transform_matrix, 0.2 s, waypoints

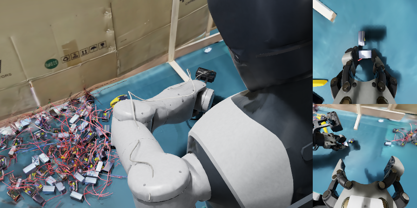R 355 -349 169, 78 21 -60, 25 -97 -1, 121. L 434 -187 24, 37 -44 -82, -77 -64 0, 37. Camera -280 410 1171, 55 -30 -78, -48 -88 0
right matrix: 0.578 0.254 0.775 0.355 0.147 -0.967 0.207 -0.349 0.802 -0.006 -0.597 0.169; gripper: 0.121
left matrix: 0.524 -0.769 0.366 0.434 -0.631 -0.639 -0.441 -0.187 0.573 0.000 -0.820 0.024; gripper: 0.037

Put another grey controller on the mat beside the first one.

left matrix: 0.521 -0.771 0.365 0.433 -0.631 -0.636 -0.443 -0.189 0.575 0.001 -0.818 0.024; gripper: 0.051
